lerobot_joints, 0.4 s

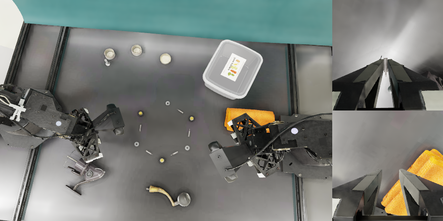R joints 9 -16 40 0 66 -23, -38 -220 119, 0 0 -100, 85 53 0, 19. L joints -11 -5 49 0 48 -39, -50 229 37, 0 4 -100, -88 -47 -2, 3. Camera -118 -21 722, 26 4 -96, 10 -99 -1
{"right_j1.pos": 9.3, "right_j2.pos": -16.1, "right_j3.pos": 40.4, "right_j4.pos": -0.2, "right_j5.pos": 66.0, "right_j6.pos": -22.6, "right_grip.pos": 31, "left_j1.pos": -11.4, "left_j2.pos": -5.3, "left_j3.pos": 49.0, "left_j4.pos": -0.2, "left_j5.pos": 48.3, "left_j6.pos": -39.3, "left_grip.pos": 5}

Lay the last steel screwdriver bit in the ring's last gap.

{"right_j1.pos": 9.3, "right_j2.pos": -16.1, "right_j3.pos": 40.4, "right_j4.pos": -0.2, "right_j5.pos": 66.0, "right_j6.pos": -22.6, "right_grip.pos": 33, "left_j1.pos": -11.3, "left_j2.pos": -5.8, "left_j3.pos": 47.9, "left_j4.pos": 0.1, "left_j5.pos": 48.5, "left_j6.pos": -39.9, "left_grip.pos": 0}
